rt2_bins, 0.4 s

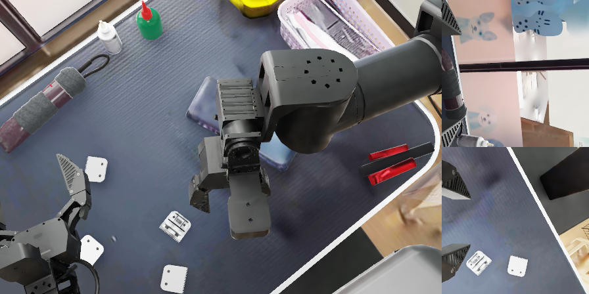R 256 -8 122, -25 15 -96, 45 89 2, 65. L 478 228 165, 95 -15 -26, -16 -99 0, 108. Camera 203 43 960, 16 -10 -98, -55 -83 0

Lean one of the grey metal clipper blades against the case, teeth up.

0 118 159 121 116 104 181 102 128 128 128 128 128 128 0
